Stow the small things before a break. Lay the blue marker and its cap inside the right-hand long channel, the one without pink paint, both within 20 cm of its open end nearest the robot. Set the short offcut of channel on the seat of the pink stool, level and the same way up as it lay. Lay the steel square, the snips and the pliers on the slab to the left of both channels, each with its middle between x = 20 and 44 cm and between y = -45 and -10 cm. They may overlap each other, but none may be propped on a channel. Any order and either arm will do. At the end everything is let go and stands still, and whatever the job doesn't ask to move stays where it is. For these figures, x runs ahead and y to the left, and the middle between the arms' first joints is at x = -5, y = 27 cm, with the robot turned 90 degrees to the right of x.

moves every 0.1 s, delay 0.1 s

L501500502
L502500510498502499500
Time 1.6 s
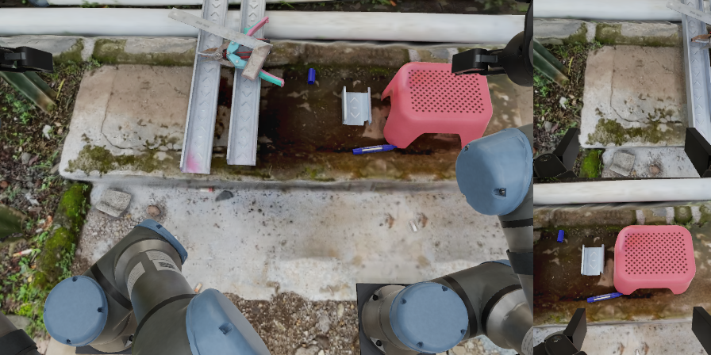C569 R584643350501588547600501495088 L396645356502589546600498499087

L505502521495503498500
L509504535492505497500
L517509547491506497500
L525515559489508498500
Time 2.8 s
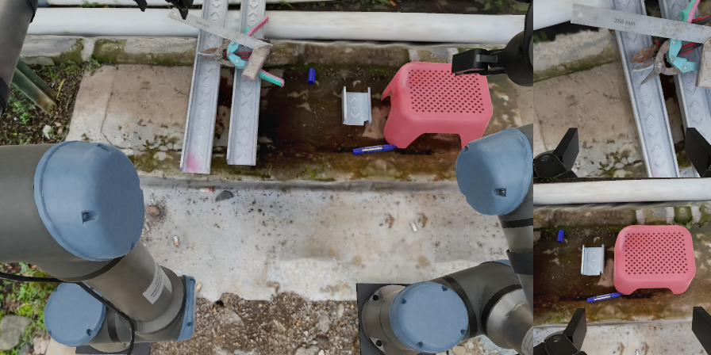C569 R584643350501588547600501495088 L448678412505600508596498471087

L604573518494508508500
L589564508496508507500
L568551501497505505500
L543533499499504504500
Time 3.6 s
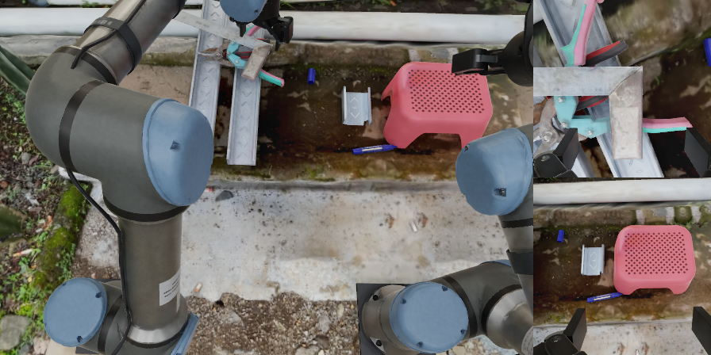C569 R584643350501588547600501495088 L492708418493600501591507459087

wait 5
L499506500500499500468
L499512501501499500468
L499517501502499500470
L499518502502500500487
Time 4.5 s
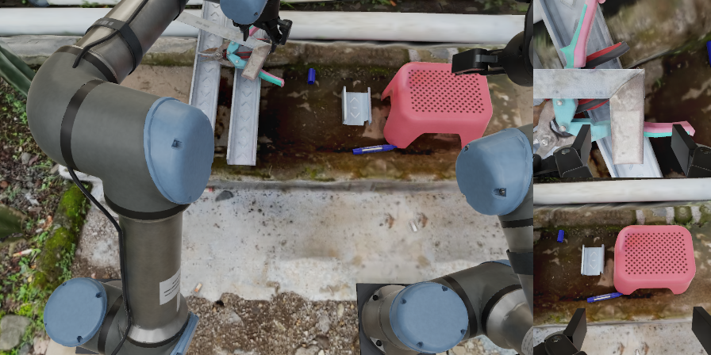C569 R584643350501588547600501495088 L492711418493600502591507460062

L499517501
L499517501
L499517500
L499518500
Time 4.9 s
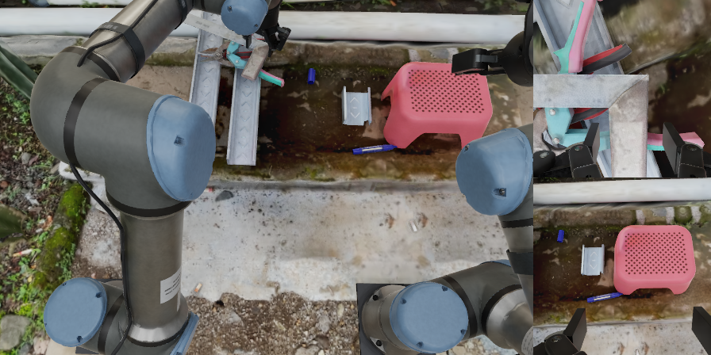C569 R584643350501588547600501495088 L492717419493600503592507460055

L499517500
L499513500
L499508500
L499506499
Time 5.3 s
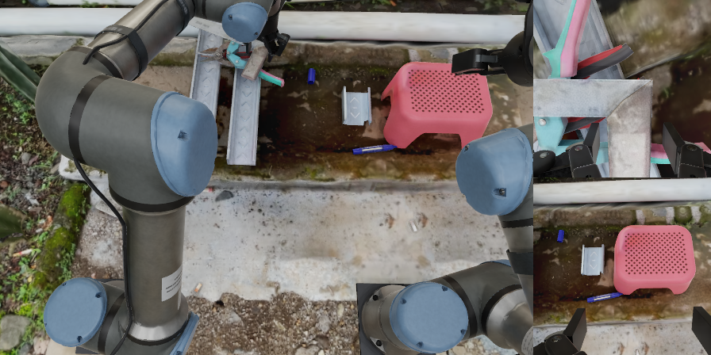C569 R584643350501588547600501495088 L491722419493600503592507460055

L499506499
L499504499500500500460
L500502500500500500460
L500501499500500500460
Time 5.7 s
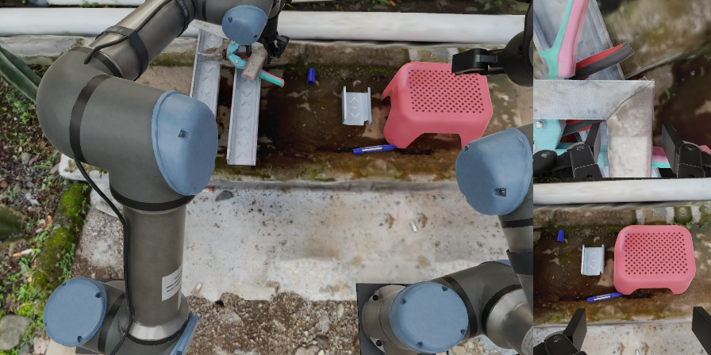C569 R584643350501588547600501495088 L491723419493600503592507460047

L500501499500500500460
L500500499500500500460
L500500499500500500460
hold
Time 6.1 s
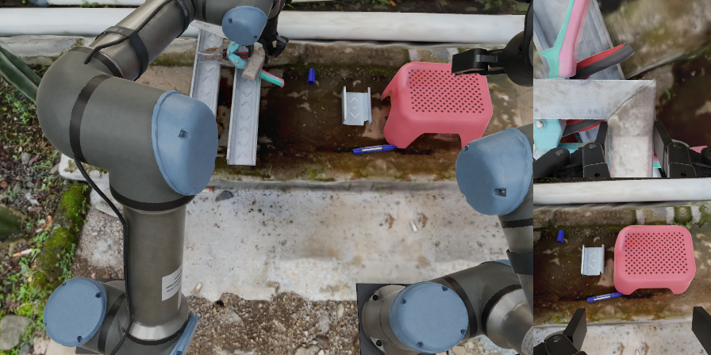C569 R584643350501588547600501495088 L491723419493600503592507460040

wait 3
L500494499
L500488499
L500482499
L501479501
L501479501
L501480501
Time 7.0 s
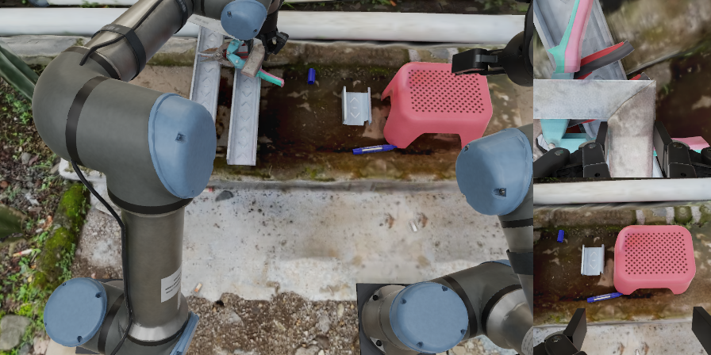C569 R584643350501588547600501495088 L491719419493600503592507460040

L501482501
L500488501
L500493501
L500496501
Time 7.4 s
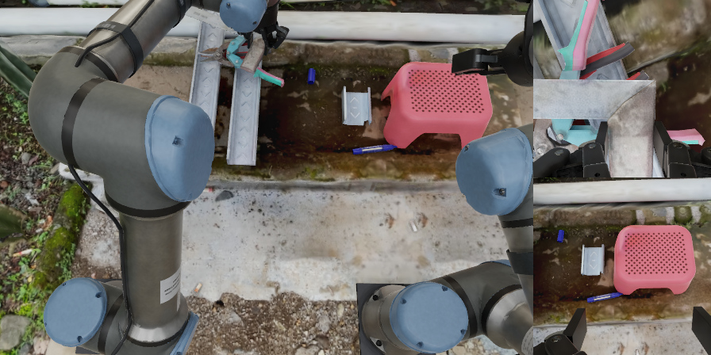C569 R584643350501588547600501495088 L491714419493600503592507460040

L501496501
L501496501
L500497501
hold
hold
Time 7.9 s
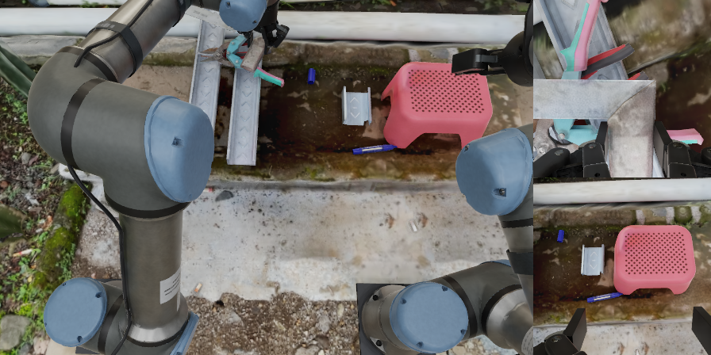C569 R584643350501588547600501495088 L491714419493600503592507461040

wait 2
L485500501500498500490
L445500503499491499490
L394501500499482497490
L359502491498476496490
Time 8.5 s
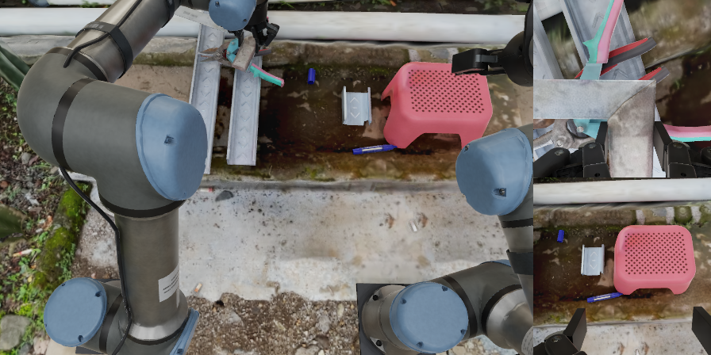C569 R584643350501588547600501495088 L480713420494600502594507466040

L355503477499474496490
L376504470499477496490
L417504474500484497490
L462503486500493498490
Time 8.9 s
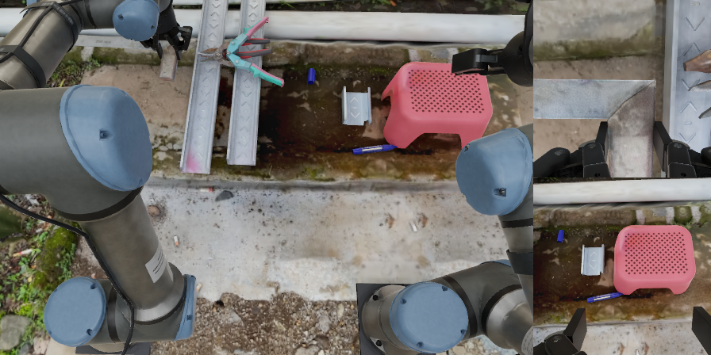C569 R584643350501588547600501495088 L432714413498600500600502495040

L491502496
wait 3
L501507500
L501513500
L500518499
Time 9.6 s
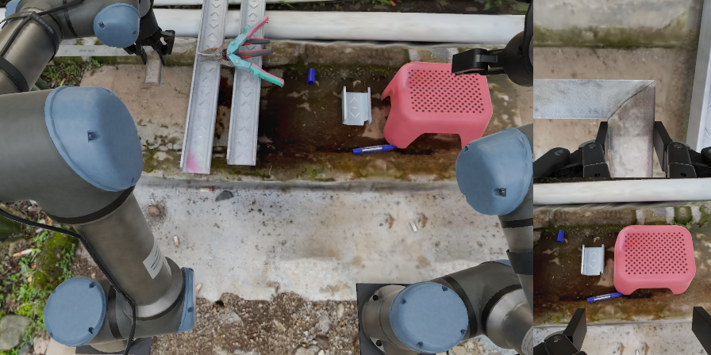C569 R584643350501588547600501495088 L426715411499600500600501499040

L500519499
L500519499
L500518499
L500517499
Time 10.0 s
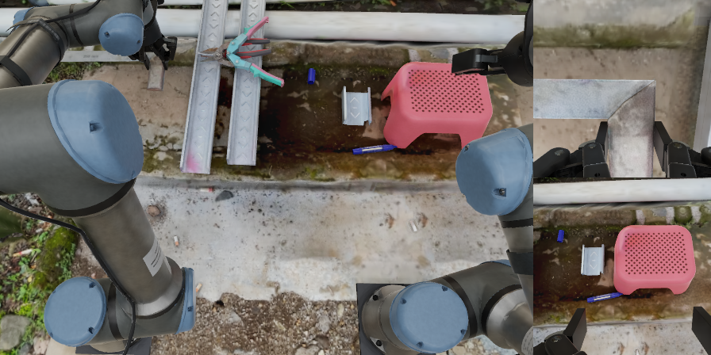C569 R584643350501588547600501495088 L426721411499600500600501499040

L500518499
L500519499
L499519499
L499519499
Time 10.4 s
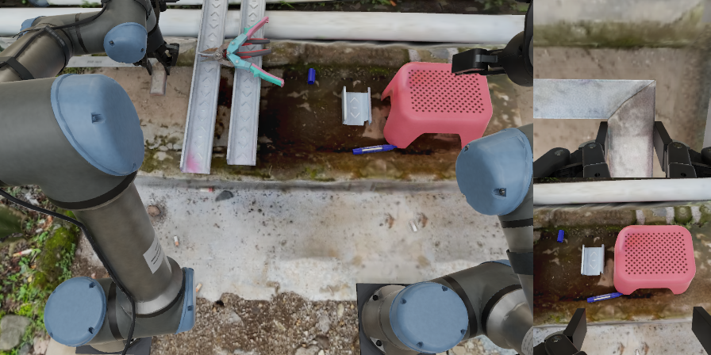C569 R584643350501588547600501495088 L426727411499600500600501499040

L499517499
L500518499
L500518499
L500519499
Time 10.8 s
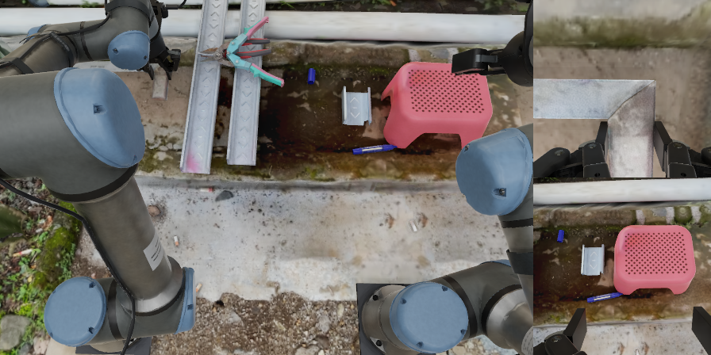C569 R584643350501588547600501495088 L426732411499600500600501499040

L500519498
L500519499
L500518499
L499513499
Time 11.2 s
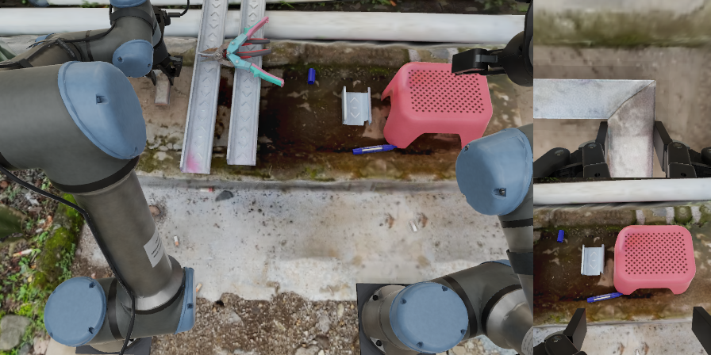C569 R584643350501588547600501495088 L426738411499600500600501499040

L500509498
L500507499
L500507499
L500505499499500500514
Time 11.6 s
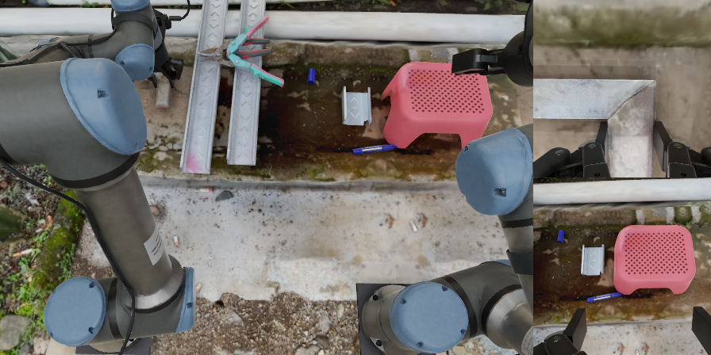C569 R584643350501588547600501495088 L426741411499600500600501499040

L500502499499500500514
L500501499499500500514
L500500499500500500508
L500495499
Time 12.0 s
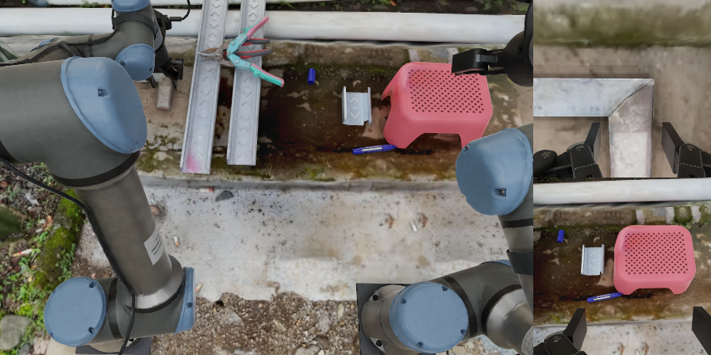C569 R584643350501588547600501495088 L426742411499600500600501499054

L500489499
L500483500
L500482501500507500500
L500483500500515500500
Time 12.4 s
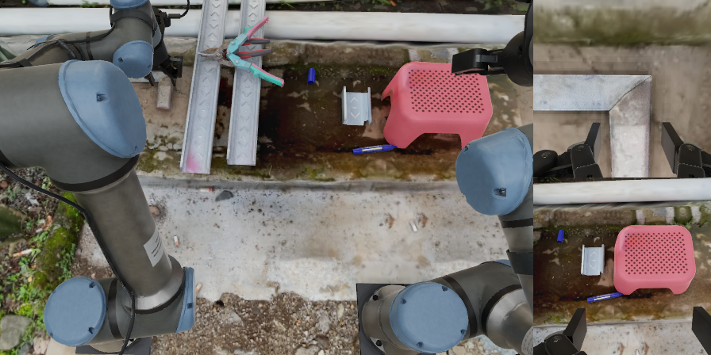C569 R584643350501588547600501495088 L426738411499600500600501498053

L500483500500521500500
L500483500500522500500
L500483501500522500500
L501483500500522500500
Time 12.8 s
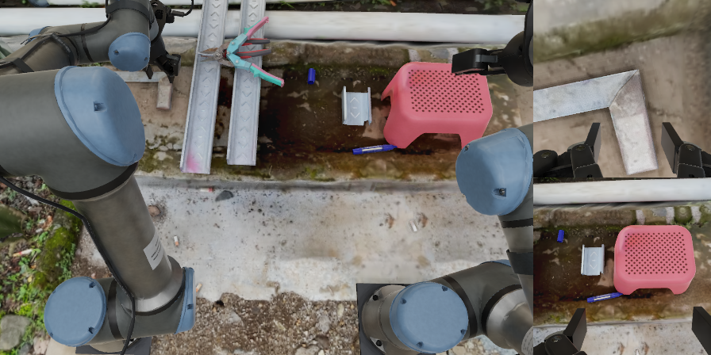C569 R584643350501588547600501495088 L426732411499600500597501474053

L501483500500521500500
L501483500500521500500
L500483500500522500500
L500483501500522500500
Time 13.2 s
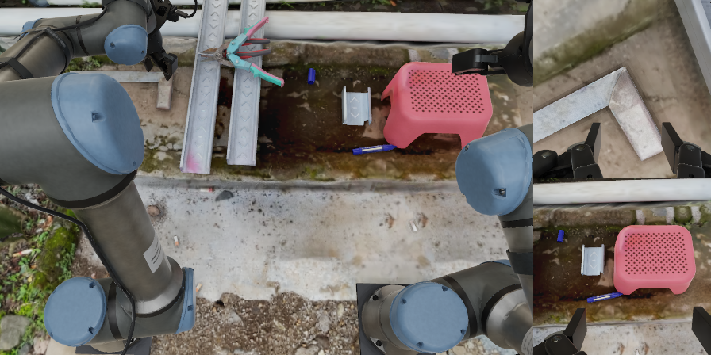C569 R584643350501588547600501495088 L426727411499600500586501450053

L500483500500522500500
L501483501500521500500
L501483500500522500500
L501483500500521500500
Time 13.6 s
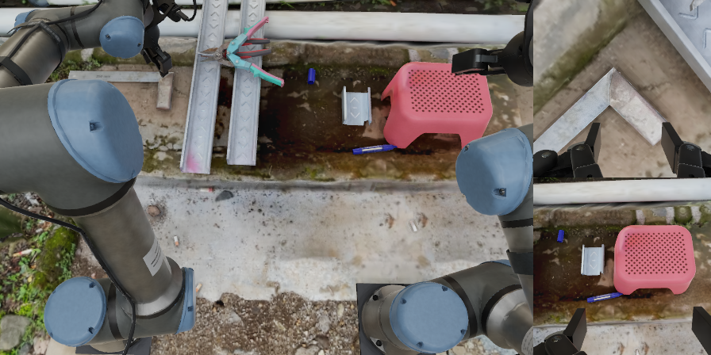C569 R584643350501588547600501495088 L426721411499600500570501428053

L500488500500514500500
L500494500500506500500
hold
hold
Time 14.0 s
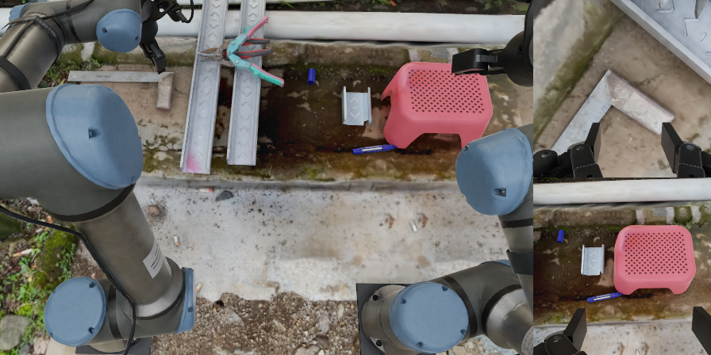C569 R584643350501588547600501495088 L426717411499600500558501418053

hold
L512498503500506501500
L543496510500520502500
L584492517500539505500
L618492516499553507500
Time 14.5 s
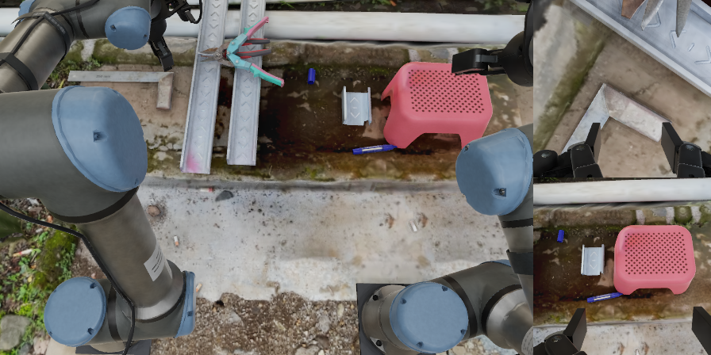C569 R584643350501588547600501495088 L435716413497600501545502411053

L632491508499557508500
L622493499498551507500
L586496494499535505500
L541499496499517503500
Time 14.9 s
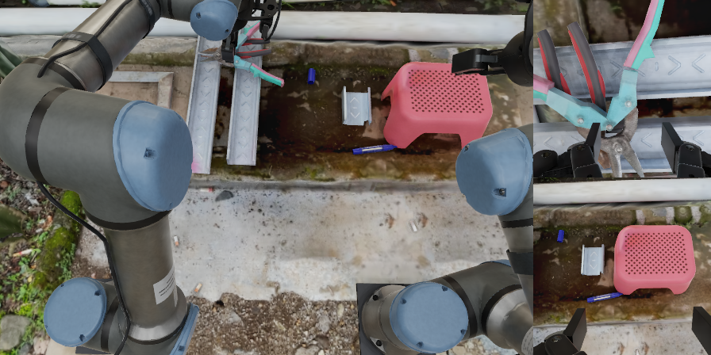C569 R584643350501588547600501495088 L478713415490599504482502402053

L510502498500505501500
hold
L499502500
hold
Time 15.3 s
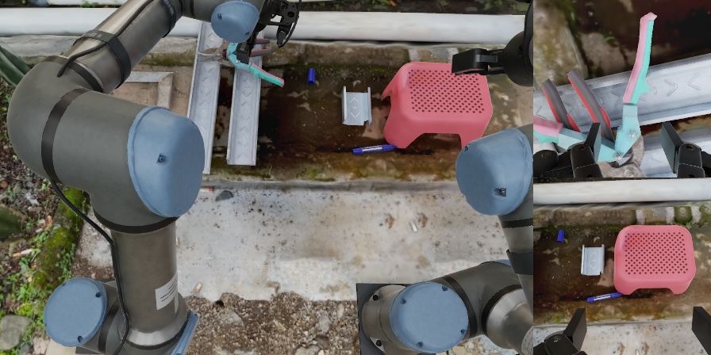C569 R584643350501588547600501495088 L484713414489599505472502404053

hold
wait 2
L500507500500499501479
L500513499500499501479
L500518499500499502481
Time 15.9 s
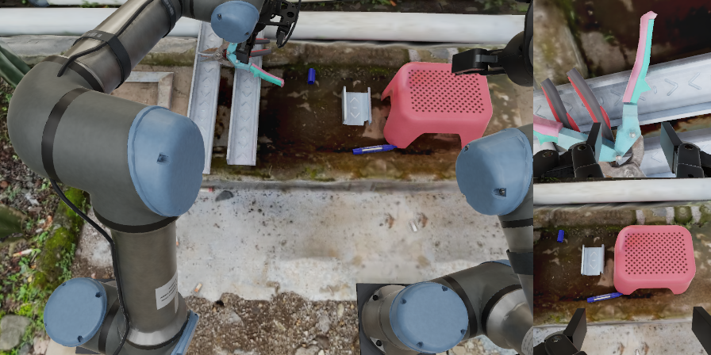C569 R584643350501588547600501495088 L484714414488599505473502404044

L500517499
L500512500
L499512500
L498514500
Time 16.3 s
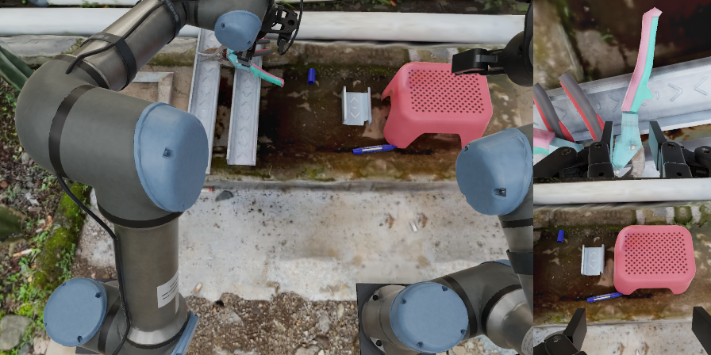C569 R584643350501588547600501495088 L484719414487599505473501404033

L498518500
L498517501
L499512501
L499509500
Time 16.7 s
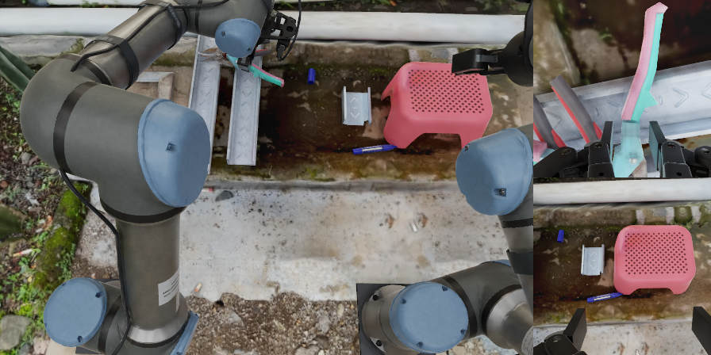C569 R584643350501588547600501495088 L483724414487599505473501404033

L499506500
L499506500
L499504500500500500467
L500503500500500500467
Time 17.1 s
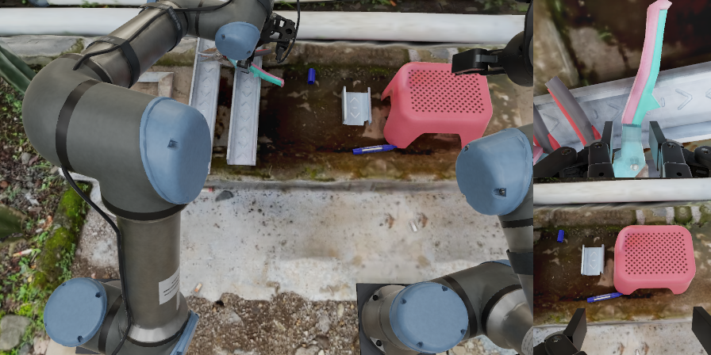C569 R584643350501588547600501495088 L483726415487599505473501404032

L500501500500500500469
L500501500500500500481
L500501500500500500481
L500501500500500500481
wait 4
L500494500
L500488500
L500483500
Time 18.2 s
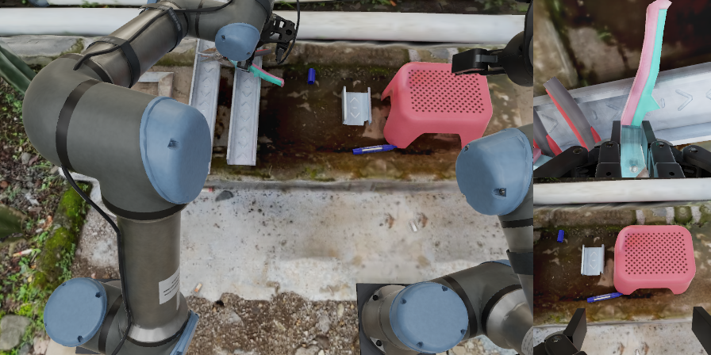C569 R584643350501588547600501495088 L483726414487599504473501404019

L501483501
L501483501500505500490
L500482501500509500490
L500479501501513500490
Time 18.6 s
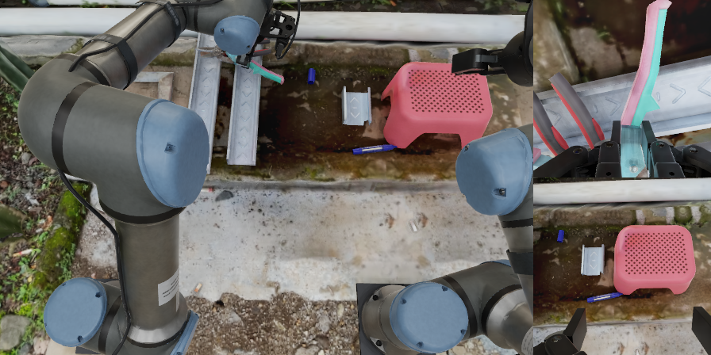C569 R584643350501588547600501495088 L483721414487599504470500405019

L500483501501510500490
L501490501501505500490
L501495501
L501496501
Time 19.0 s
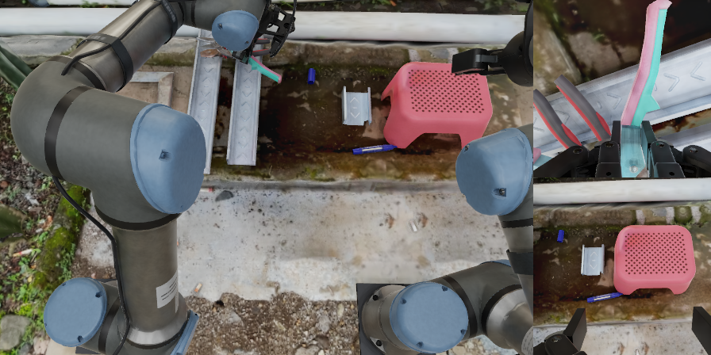C569 R584643350501588547600501495088 L483717414487599506460500408019

L501497501
L500497500
L500497500
L500497500
hold
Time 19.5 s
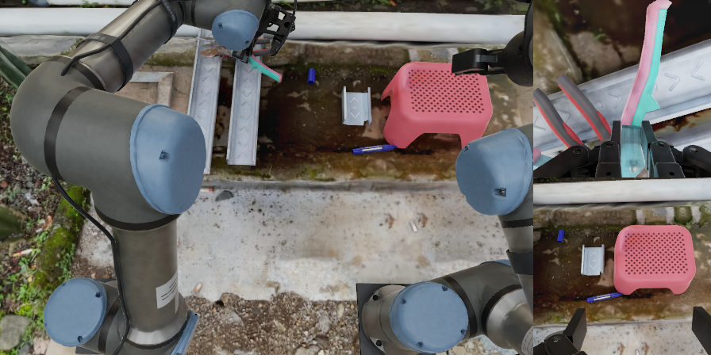C569 R584643350501588547600501495088 L483717415487599506461501408019

hold
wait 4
L491501500
L465501498498500499490
L428502493497500499490
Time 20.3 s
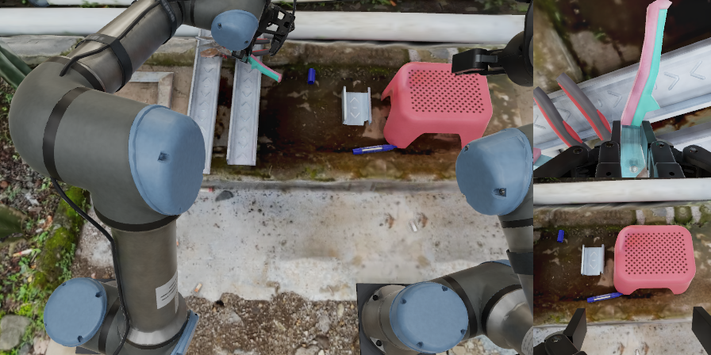C569 R584643350501588547600501495088 L481716414487599506461501408019

L395503483495500499490
L376506470495500498490
L369509455494500497490
L374512440495500496490
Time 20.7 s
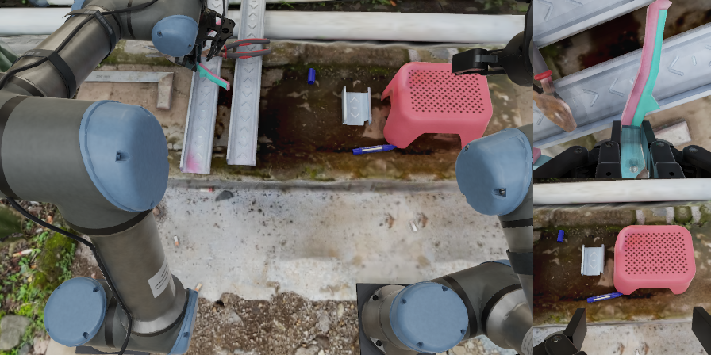C569 R584643350501588547600501495088 L444718407489599500461496408019

L387514430495500496490
L406515426496500495490
L428515431497500495490
L450513443499500496490
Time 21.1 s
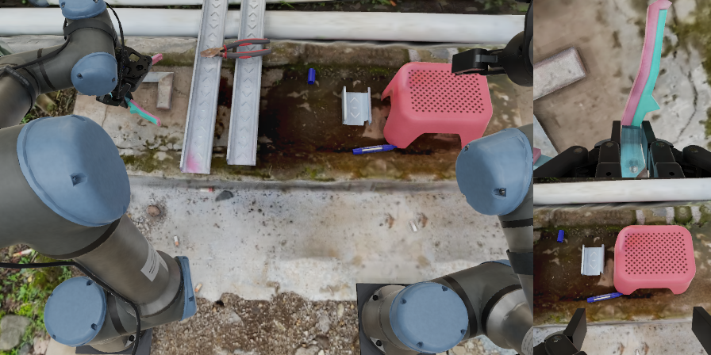C569 R584643350501588547600501495088 L405723383494600494460492408019

L471509463
L488504484
L498501496
hold
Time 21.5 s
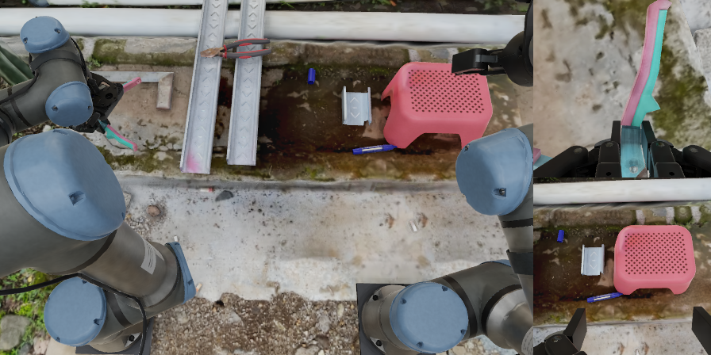C569 R584643350501588547600501495088 L395726371497600494460493409019

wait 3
L500507500
L500513499
L499518499
L499517499
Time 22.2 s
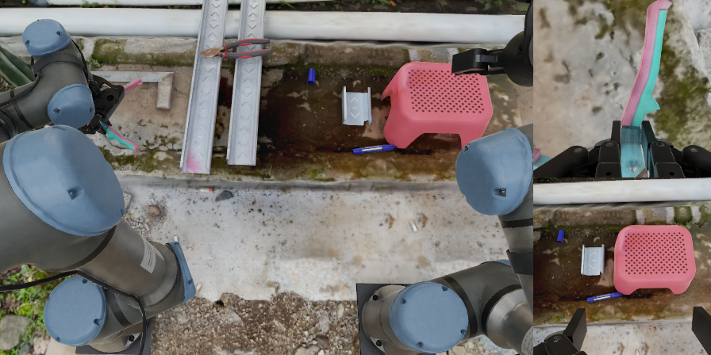C569 R584643350501588547600501495088 L395728370497600494460493409019

L499518499
L500518499
L500518499
L500512499
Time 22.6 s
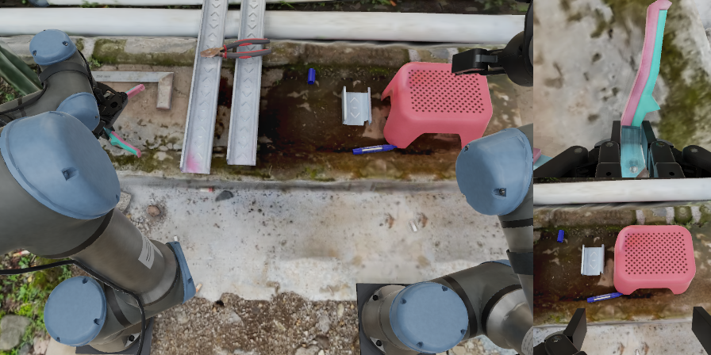C569 R584643350501588547600501495088 L395734370497600494460493409019

L500508499
L499505499
L499506500
L499506500
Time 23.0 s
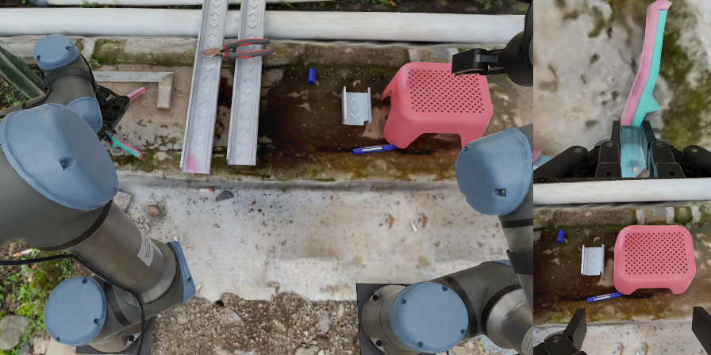C569 R584643350501588547600501495088 L394737370497600494460493409019

L500504500500500500515
L500502500500500500515
L500500500500500500515
L500499500499500500507
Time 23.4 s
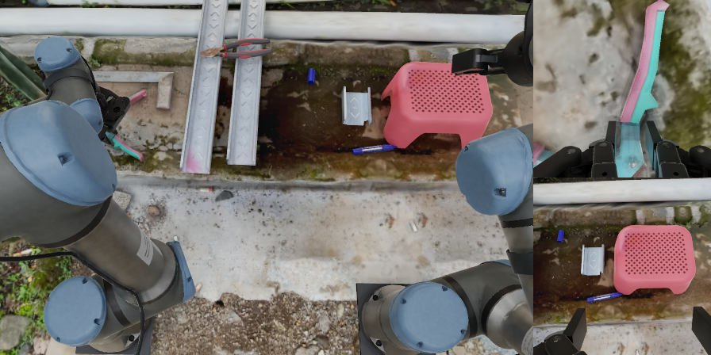C569 R584643350501588547600501495088 L394738370497600494460493409030

L500493500
L500487500
L500483500
L499484500501493500500
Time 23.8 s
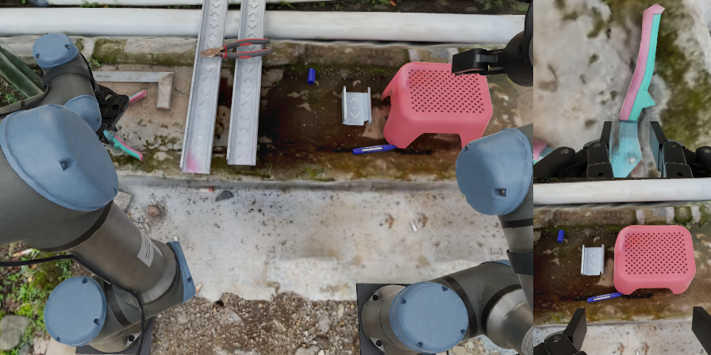C569 R584643350501588547600501495088 L395735370497600493460492409034

L499485501501486500500
L499485501500481500500
L500485501500481500500
L500488501500488500536
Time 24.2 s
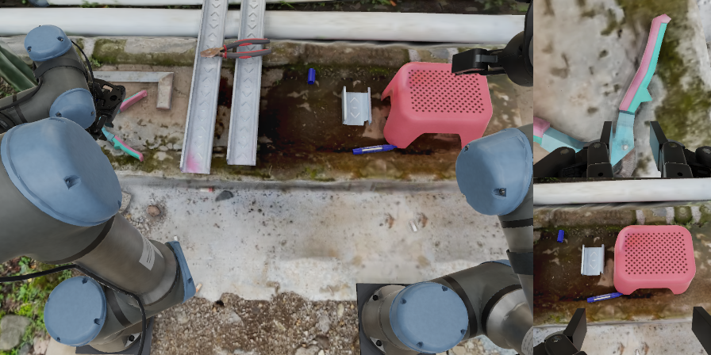C569 R584643350501588547600501495088 L394730370498600493475493403034

L500491500501494500536
L499495501500500500534
L500497500500500500521
L500499500500500500508
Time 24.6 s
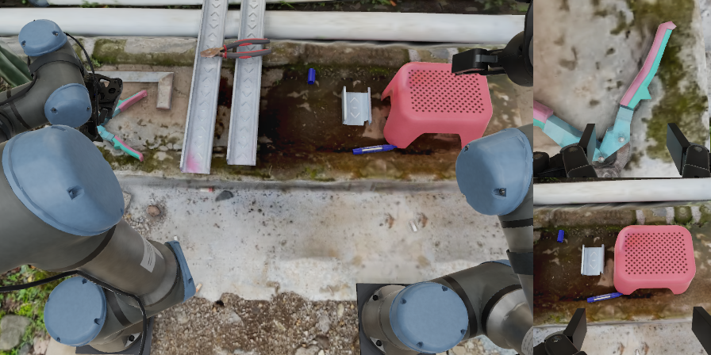C569 R584643350501588547600501495088 L394727370499600493483493402066

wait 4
L501499505
L507496517500498500500
L515491534500496501500
L527487551500494501500
